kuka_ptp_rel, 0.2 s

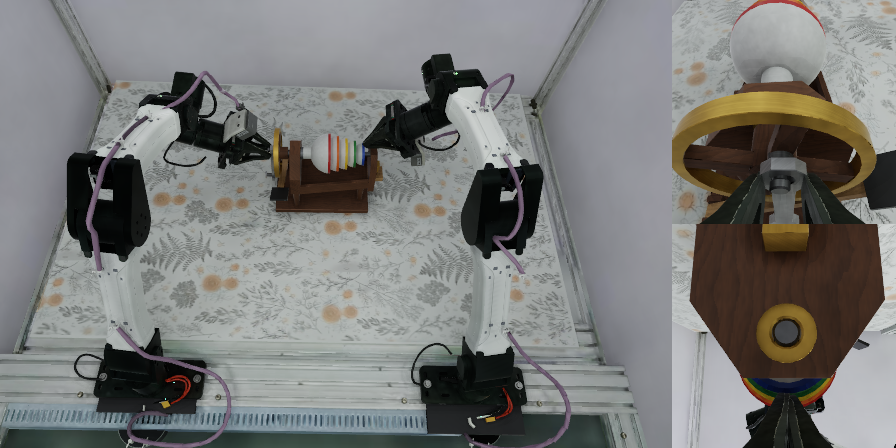R joints 9 128 122 -72 -51 104, 442 -100 184, 0 79 -61, -100 -1 -1, 0. L joints -6 119 96 -48 63 73, 431 111 165, 6 -90 -43, -100 -3 -7, 20. Camera -188 -18 956, 49 -2 -87, 1 -100 3

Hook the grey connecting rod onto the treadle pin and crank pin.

R: PTP_REL {A1 -0.01, A2 -0.01, A3 -0.02, A4 -0.03, A5 -0.08, A6 -0.03}
L: PTP_REL {A1 -0.05, A2 -0.62, A3 -1.37, A4 1.39, A5 -0.05, A6 0.15}
L: GRIP(6.7)
